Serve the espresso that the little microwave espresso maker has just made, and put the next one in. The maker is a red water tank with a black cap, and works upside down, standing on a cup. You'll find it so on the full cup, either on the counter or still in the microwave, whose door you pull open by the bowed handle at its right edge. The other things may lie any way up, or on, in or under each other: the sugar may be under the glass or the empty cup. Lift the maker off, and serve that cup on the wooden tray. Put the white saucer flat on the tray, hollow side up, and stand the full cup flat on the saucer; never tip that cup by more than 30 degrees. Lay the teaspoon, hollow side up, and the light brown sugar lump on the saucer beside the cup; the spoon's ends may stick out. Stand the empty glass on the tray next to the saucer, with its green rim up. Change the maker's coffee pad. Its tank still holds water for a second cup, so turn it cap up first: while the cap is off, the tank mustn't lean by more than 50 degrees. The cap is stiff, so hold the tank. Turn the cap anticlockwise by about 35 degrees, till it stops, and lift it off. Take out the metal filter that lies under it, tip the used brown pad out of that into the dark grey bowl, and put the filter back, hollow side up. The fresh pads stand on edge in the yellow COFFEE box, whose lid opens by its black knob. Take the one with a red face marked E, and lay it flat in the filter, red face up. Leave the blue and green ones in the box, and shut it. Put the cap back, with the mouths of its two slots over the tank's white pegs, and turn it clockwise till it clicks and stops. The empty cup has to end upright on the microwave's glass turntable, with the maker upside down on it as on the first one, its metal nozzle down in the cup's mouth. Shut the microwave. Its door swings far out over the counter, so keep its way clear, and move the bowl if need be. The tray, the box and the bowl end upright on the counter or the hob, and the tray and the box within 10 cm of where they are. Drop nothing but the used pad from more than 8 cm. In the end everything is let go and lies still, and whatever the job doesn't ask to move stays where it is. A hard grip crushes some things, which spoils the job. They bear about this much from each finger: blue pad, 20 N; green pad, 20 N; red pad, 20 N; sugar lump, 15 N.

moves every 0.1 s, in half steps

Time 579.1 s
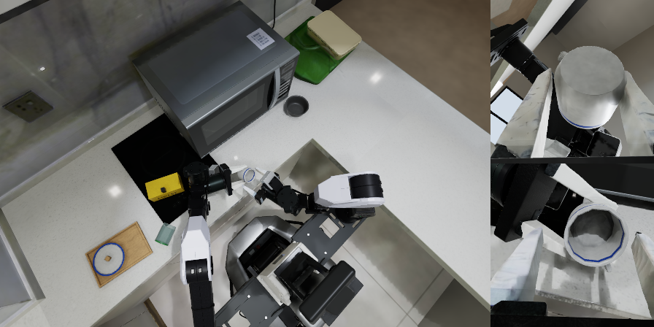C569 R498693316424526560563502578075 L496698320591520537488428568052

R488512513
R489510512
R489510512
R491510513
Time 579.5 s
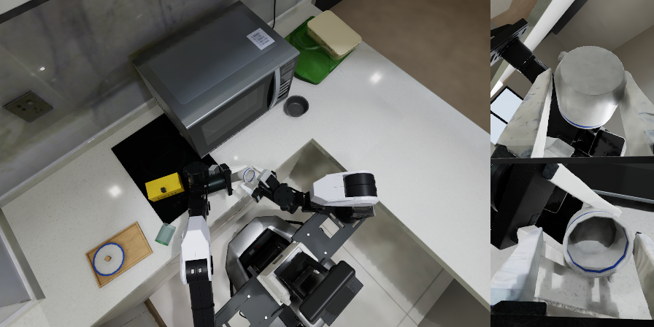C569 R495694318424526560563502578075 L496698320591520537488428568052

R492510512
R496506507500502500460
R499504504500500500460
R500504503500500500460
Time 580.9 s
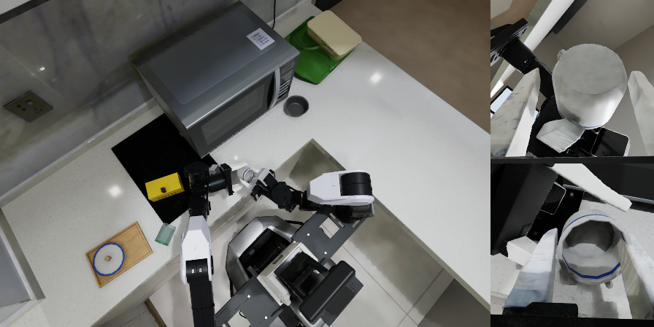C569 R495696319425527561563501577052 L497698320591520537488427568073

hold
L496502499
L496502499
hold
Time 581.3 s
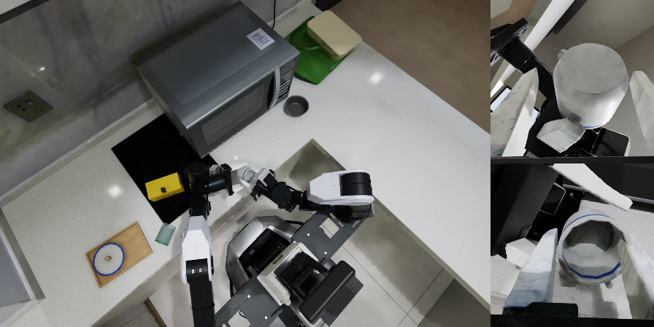C569 R495696319425527561563501577052 L497698320591520537488427568075

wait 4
L480496493
L459492483
R515502516494502498490 L436486478503494503500
R528502532491506495490 L429482477506492505500
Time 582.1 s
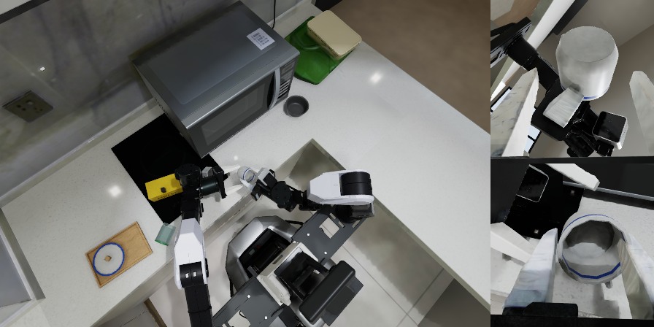C569 R496697321426529561564501577052 L489696317590520538489426566075

R528502535494508495490 L446484482506494505500
R535496542490510496490 L454484489507490507500
R546500551485510492490 L457486491512488511500
R554496563487514491490 L454484492514488515500
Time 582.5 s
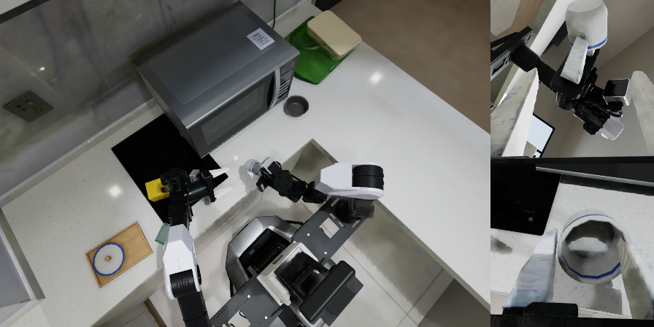C569 R503699329432539562569503573052 L480693314587523545490420560075

R535490545491510498490 L466488496508490509500
R537492543491510498490 L469486496507490507500
R543498551488512495490 L461488495512488511500
R554498563487516494490 L456484493514488515500
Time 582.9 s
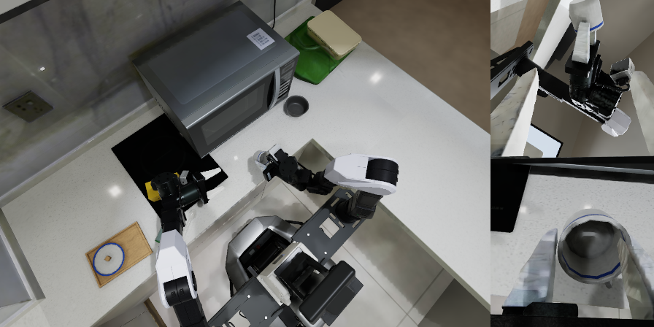C569 R511699338439547564574505567052 L473691313582525552492415553075

R535492545491512498490 L464486495509490511500
R538492544491512498490 L484492500503494503500
R544498550488512495490
R555498562487516494490 L500504500
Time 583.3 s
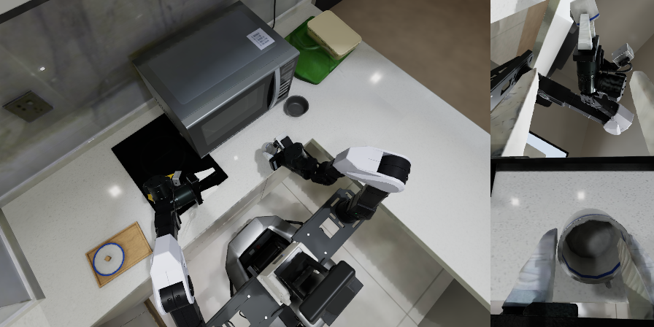C569 R518700347446554564579507561052 L469689313579525556492413549075

R535494545491512498490 L500504500
R538494544493510496490 L501504501
R544500550488510495490
R556500560487516494490
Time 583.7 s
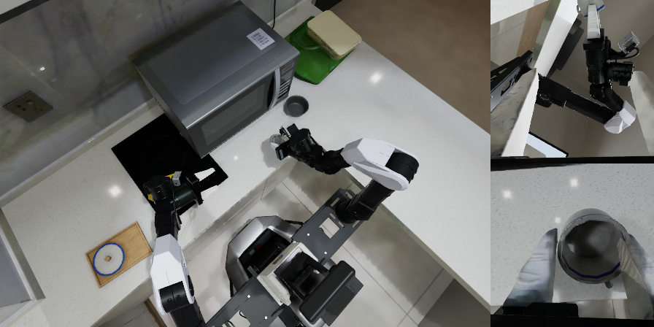C569 R526700356453561563583508555052 L469689313579525556492413549075

R540496543493512496490
R540496543493512496490
R545502548488512495490
R556502560487514494490
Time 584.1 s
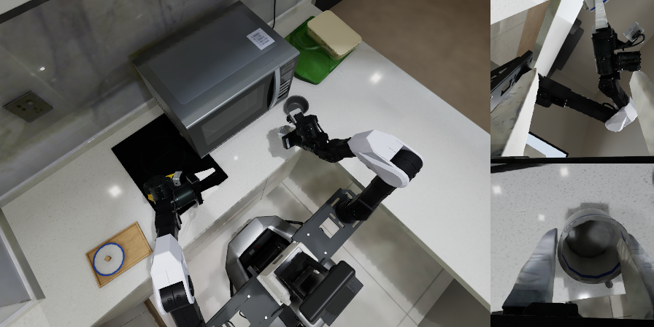C569 R534700365460567563588508548052 L469689313579525556492413550075

R540502543491510495490
R541504541490512496490
R545510545485512492490
R556508557485514492490
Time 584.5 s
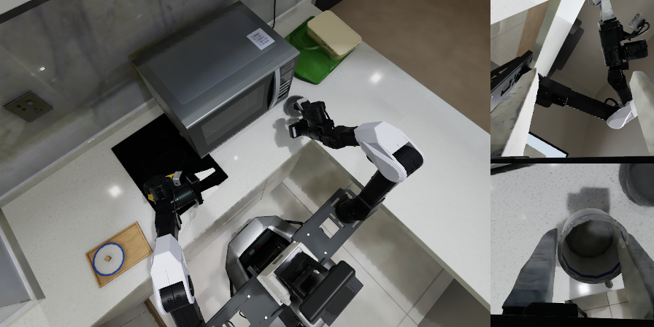C569 R543700374467572561591508540052 L469689313579525556492413550075

R538506542490510496490
R542510540490510496490
R547512544487510494490
R557512556484514494490
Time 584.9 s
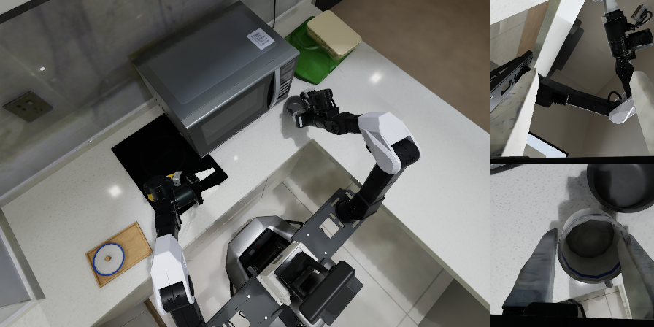C569 R551700383474577558594507534052 L469689313579525556492413550075

R538510539488510495490
R539512540490510496490
R545514545486510495490
R555512559486514495490
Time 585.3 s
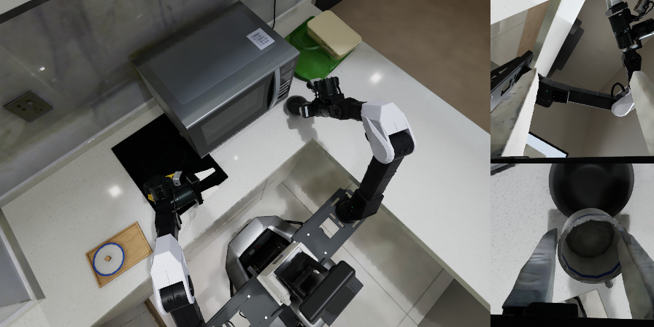C569 R559701392480582554596506526052 L469689313579525556492413550075

R539514540489510498490
R536518537489508498490
R544520541486510495490
R554516556487512497490
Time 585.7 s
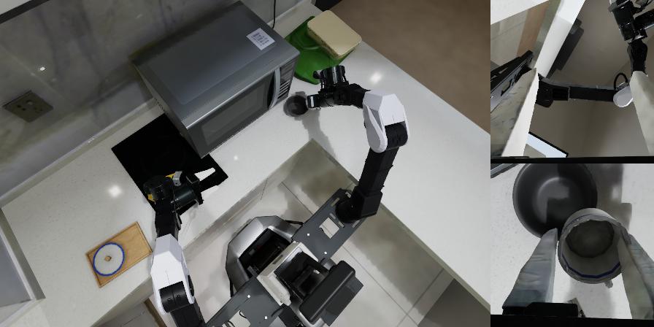C569 R567702400486586550598505520052 L469689313579525556492413550075

R539518537489508498490
R538526536489510498490
R542530540486510495490
R544528547487510497490
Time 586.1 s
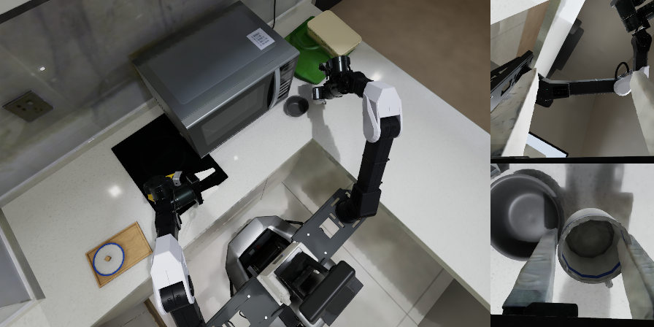C569 R574704409490589545599504513052 L469689313579525556492413550075

R537530533489510498490
R527538521490508496490
R519540512488506495490
R515536510490506496490
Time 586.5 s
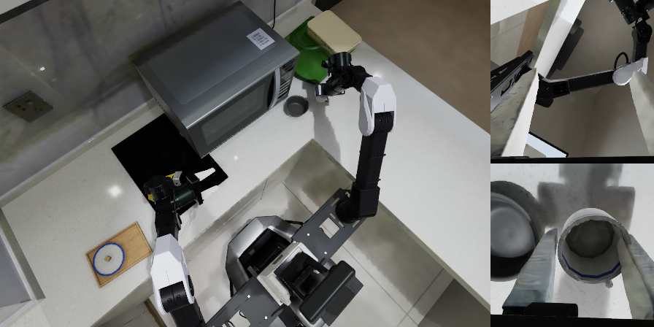C569 R579709413495591541600502508052 L469689313579525556492413550075

R512532508491506498490
R512526505493504499490
R510522504493504499490
R510520504493504499490
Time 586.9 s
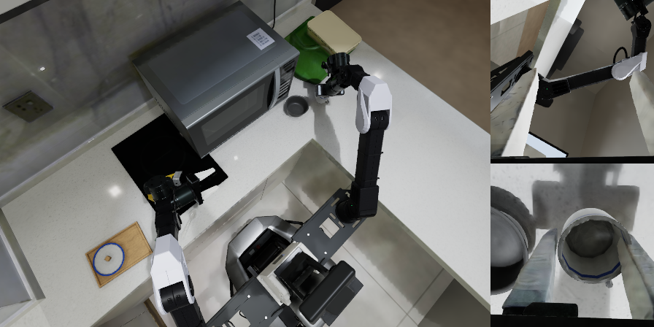C569 R581713415497593538600501506052 L469689313579525556492413550075

R510520504494504500490
R510518504496504499490
R507516501
R504510498
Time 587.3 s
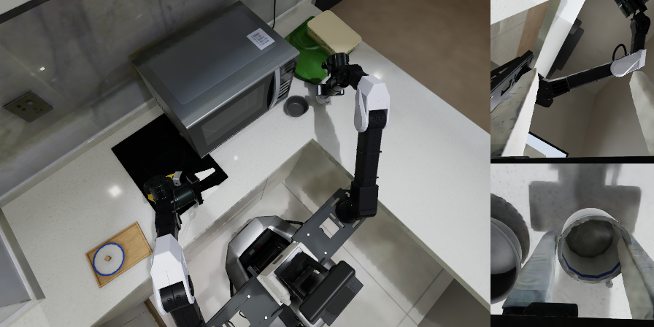C569 R582715416498593536600501504052 L469689313579525556492413550075

R503506497
R503504497
R503502497
R503502497
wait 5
R500506500
R499512501
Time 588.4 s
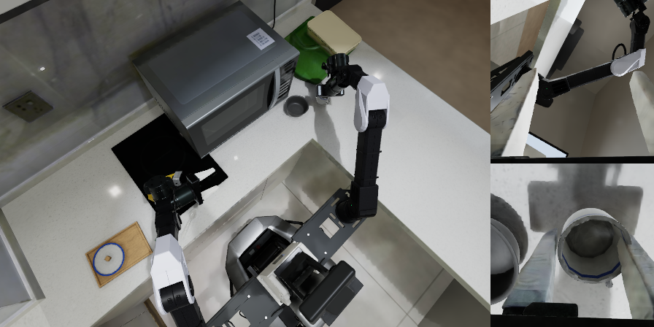C569 R582716416498593536600501504052 L469689313579525556492413550075

R497516503
R497516503497500500490
R499516501
R499516501
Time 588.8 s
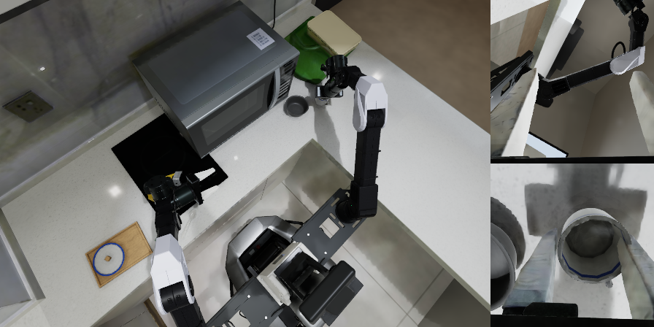C569 R582719416498594534600501503052 L469689313579525556492413550075

R499516501
R499516501
R499518501
R499518501
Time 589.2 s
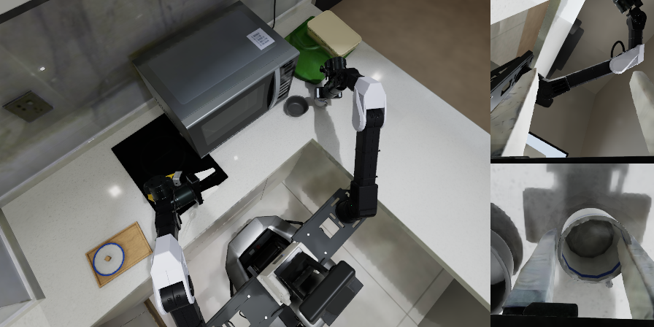C569 R582721417498594535600501503052 L469689313579525556492413550075

R500516500
R500512500
R500512497
R500500500500500500490
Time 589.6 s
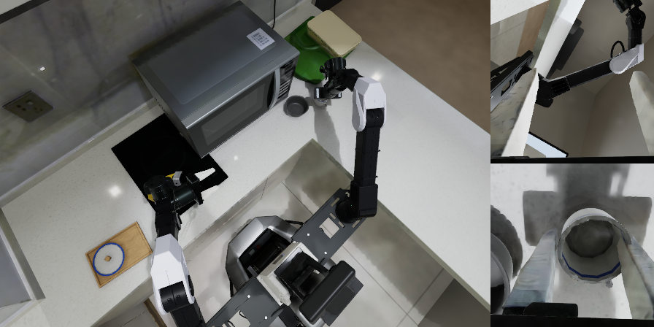C569 R582722417498593536600501503052 L469689313579525556492413550075

hold
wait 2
R500500500500500500518
R500500500500500500518
R500502500500500500514
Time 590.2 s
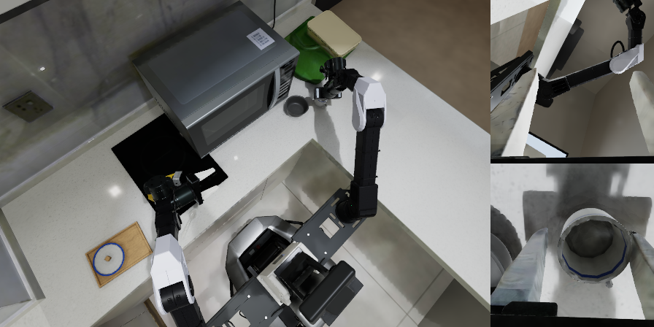C569 R582722417498593536600501503068 L469689313579525556492413550075

hold
hold
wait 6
R500488497 L495504493502502507500
R500474494 L492508488505504512500
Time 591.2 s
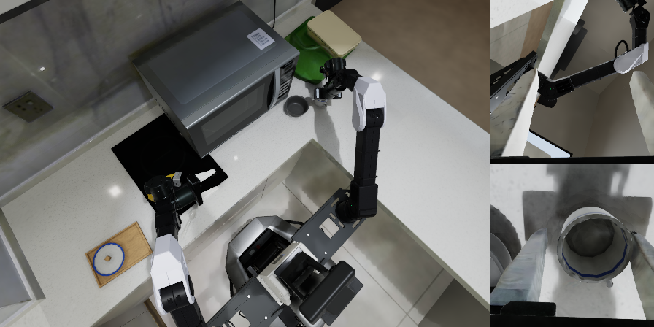C569 R582722416498594534600501503068 L469690312579527555496413549075

R499454489 L486512480508506521500
R501436487 L481516473513506528500
R498446496 L475514468513508530493
R499468501 L475512465513510533493
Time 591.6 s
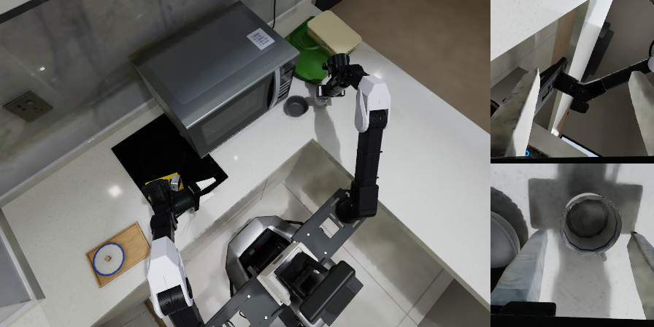C569 R582714415498594535600501503068 L466695306576538553518410539071

R497488500 L475512468511510533490
R499494499 L475512468511510533493
R497496500 L475510468511512533490
R497496500 L472512468511514533493
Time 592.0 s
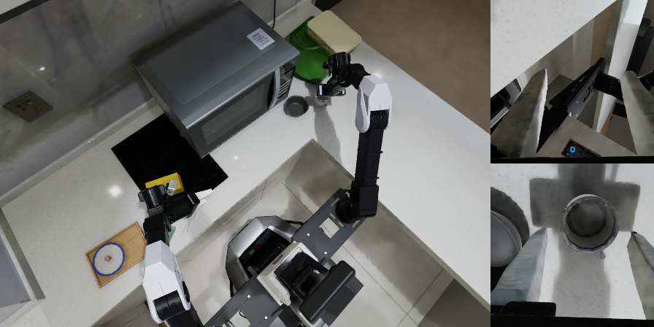C569 R582713415498594535600501503068 L462700299569552550544415529059

L474512469509514532490
L472512468509514532493
L472510468509516532491
L472510468508516531493
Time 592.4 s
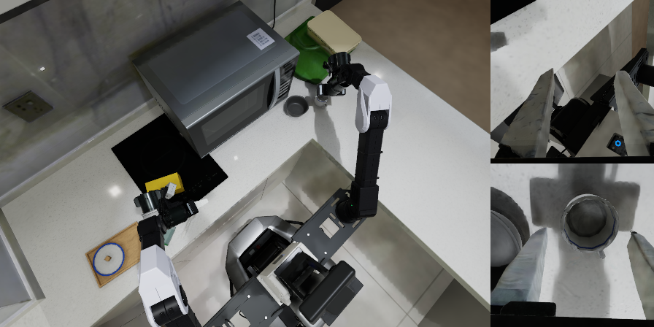C569 R582713415498594535600501503068 L457703293561565546566426516047

L472514468505518531491
L472514468505518531494
L471512469505518531487
L473510471506518532490
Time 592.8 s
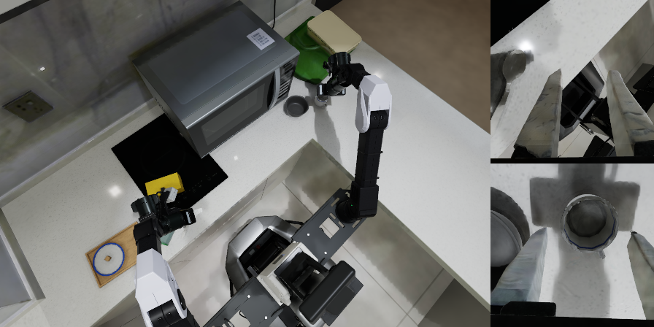C569 R582713415498594535600501503068 L451707287551576540583444502033

L473510471505518531495
L473512471503520530500
L471512472503520530500
L474514472503520530500
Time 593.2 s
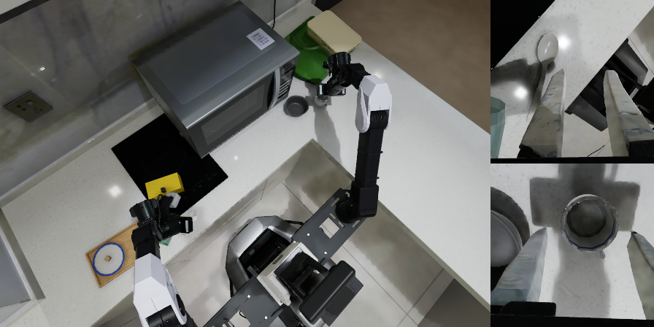C569 R582713415498594535600501503068 L446711282539585536592464487031

L474514475505522531500
L476514476505522531500
L486506485501510517500
L489506488500510516500
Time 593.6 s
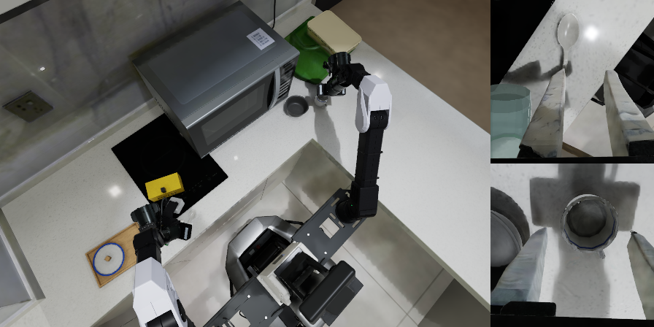C569 R582713415498594535600501503068 L442714278527590533595480475031

L485512490503516521500
L490510491503514518500
L494510495501510514500
L499510499501508511500
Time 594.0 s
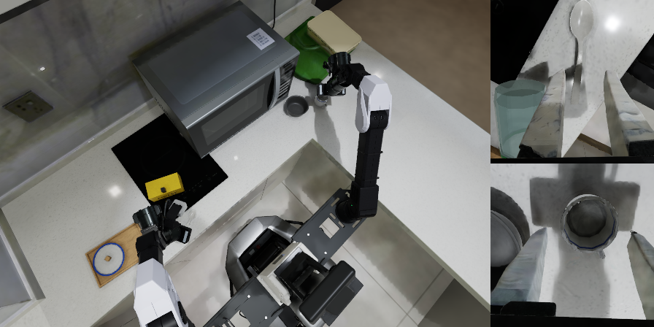C569 R582713415498594535600501503068 L440716276519593532594492467031

L500512500502508510500
L500512500502508510500
L500512500499508510500
L501506501499506507500
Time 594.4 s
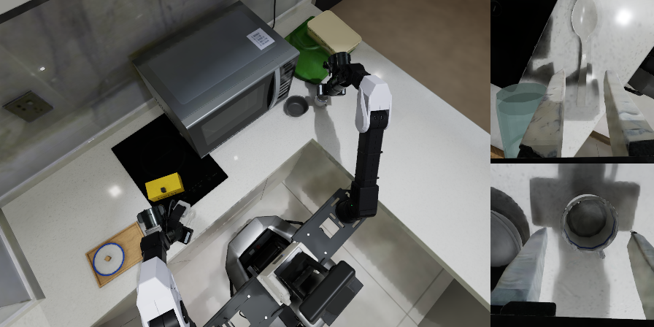C569 R582713415498594535600501503068 L439719276515594531592498462031

hold
hold
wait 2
L500512506
L501526508
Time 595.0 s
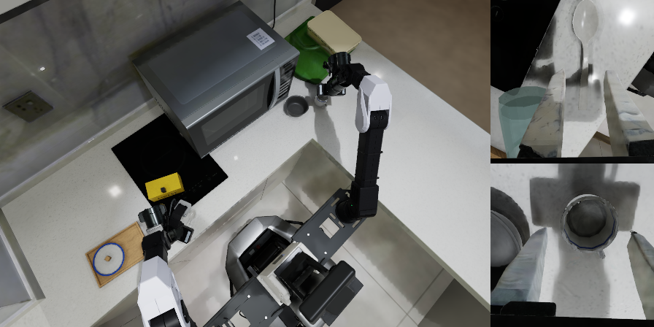C569 R582713415498594535600501503068 L439720277514594532592500461031

L502522504
L503522503499498499500
L502520507
L502520507
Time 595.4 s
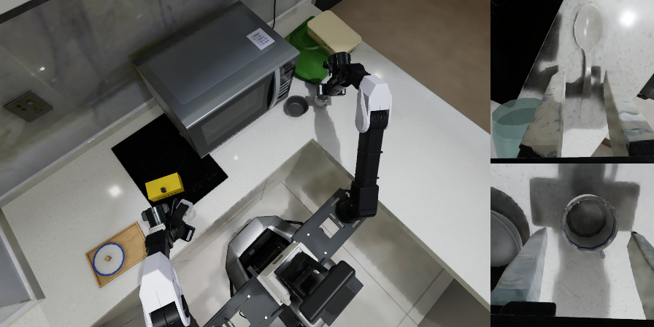C569 R582713415498594535600501503068 L440724279514594532592500461031

L503520503
L502518504500498500500
L502516504
L503518503
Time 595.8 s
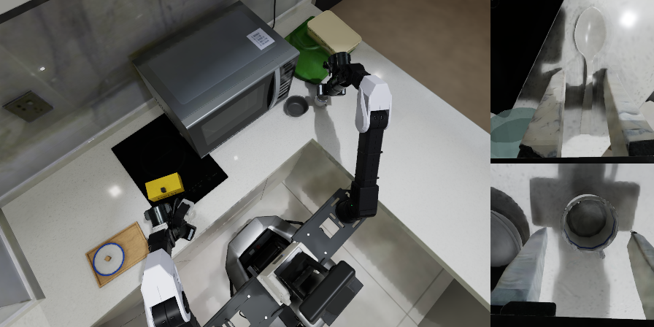C569 R582713415498594535600501503068 L440727280513594532592500462031

L501514501
L500508500499498499469
L500504500499498499469
L500502500499498501483
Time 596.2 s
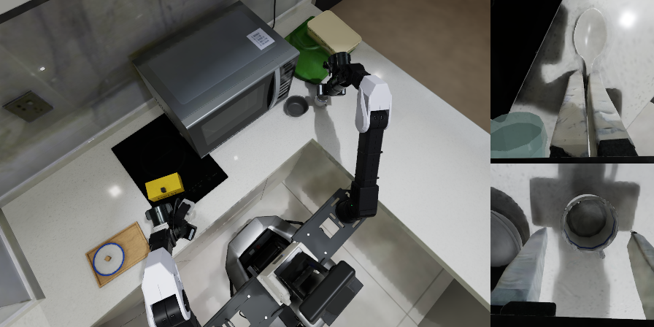C569 R582713415498594535600501503068 L440728280513594532593500462005

L499504499499498501495
L499502499500500500495
L499502499499500499495
hold
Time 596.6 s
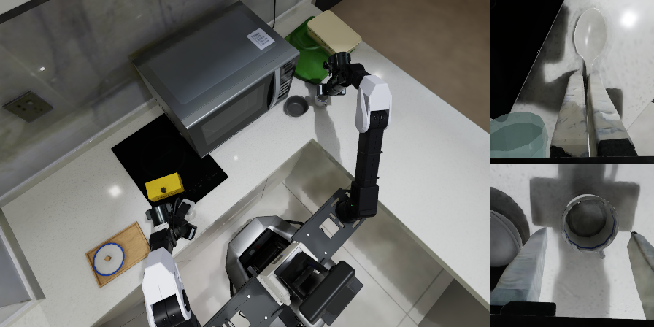C569 R582713415498594535600501503068 L440728280513594532593500462005

hold
hold
hold
L500478500
L500452500
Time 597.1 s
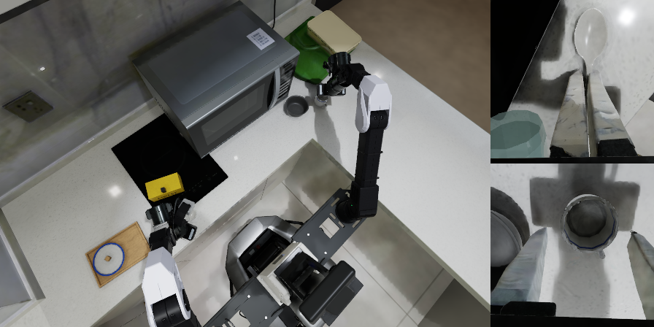C569 R582713415498594535600501503068 L441727279514595530593498463005

L477422487503486503495
L452398476507474504495
L437416466507474504495
L434446466506478502495
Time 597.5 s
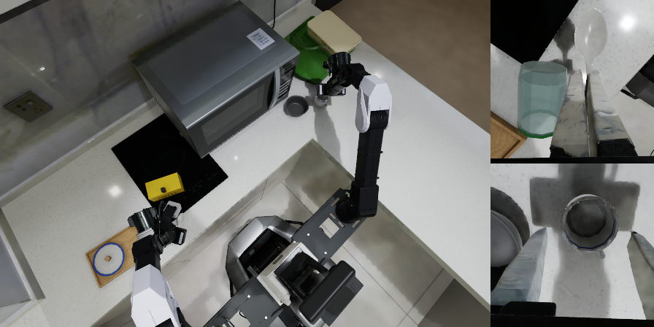C569 R582713415498594535600501503068 L432713274509594533597499476005

L434466463503480503495
L457476476503488503495
L455478479503488503496
L444480472503486503495
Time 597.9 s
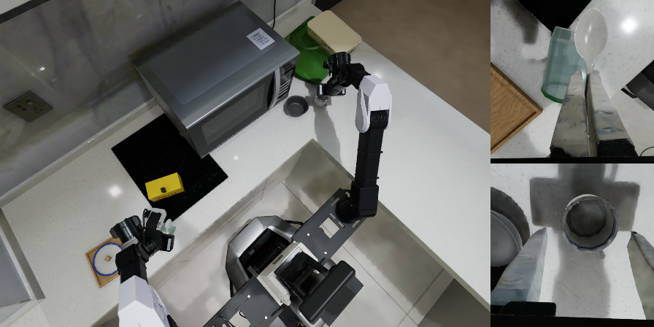C569 R582713415498594535600501503068 L423711268506594533599499485005

L430482465503482503495
L452486476503488503495
L453492477501490501496
L444494472501488501495
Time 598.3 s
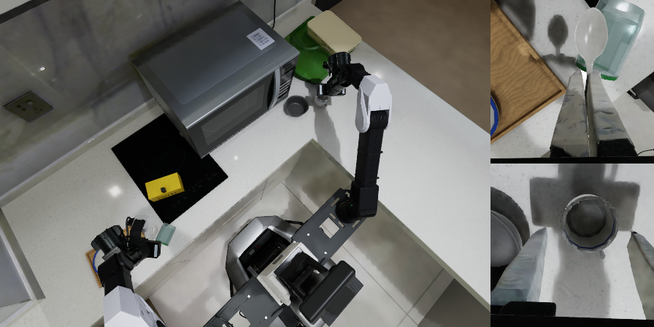C569 R582713415498594535600501503068 L413710262502594534600500494005

L428496463503482503496
L452494476503488503495
L453496477503488503495
L446498474501486501495
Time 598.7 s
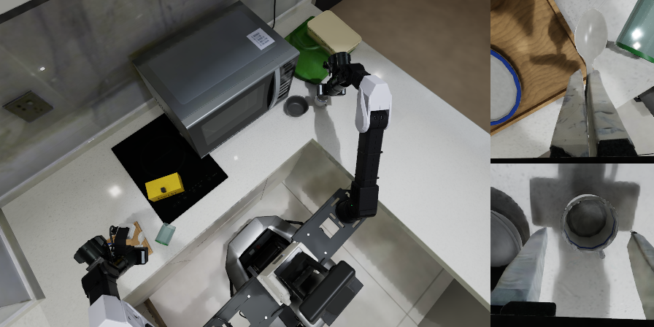C569 R582713415498594535600501503068 L402711257499594534600500504005

L436502467501484501496
L450500475501488501495
L466506484501488501495
L472512489501490501496
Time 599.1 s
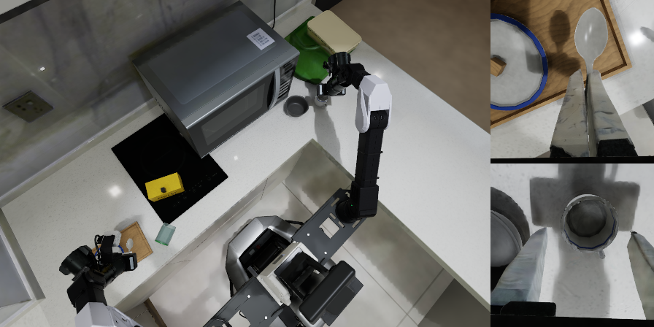C569 R582713415498594535600501503068 L394713252496594534599499512005

L477514490501492501496
L480512490501492501495
L484508491500492503495
L485506492499494501496
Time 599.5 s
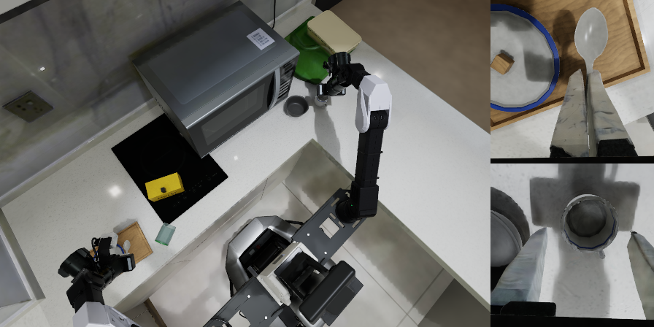C569 R582713415498594535600501503068 L391716251495594534599499517005

L487504494500496500496
L487504494501494501496
L486502495501494501496
L490500496
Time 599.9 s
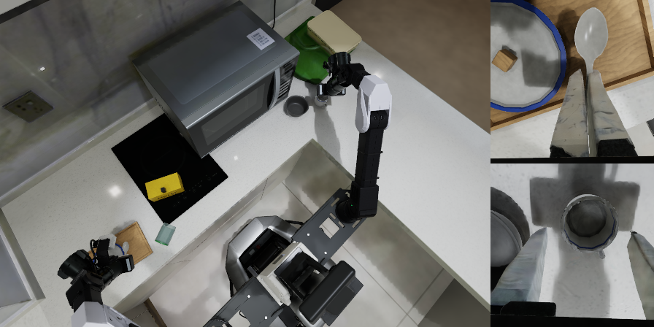C569 R582713415498594535600501503068 L389718250495594533598499520005

L493498496
L494492500
L494490500
L494490500
L496490502
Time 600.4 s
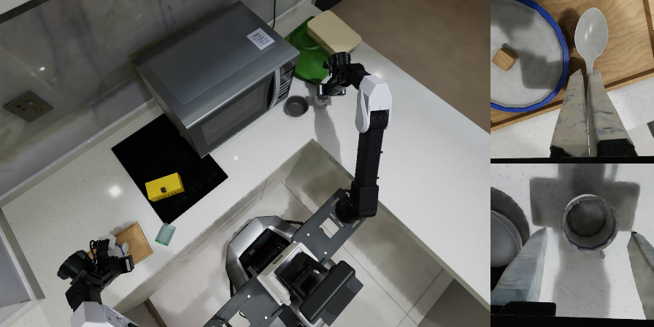C569 R582713415498594535600501503068 L389719249495594533598498520005

L496492502
L497494500
L497496500
hold
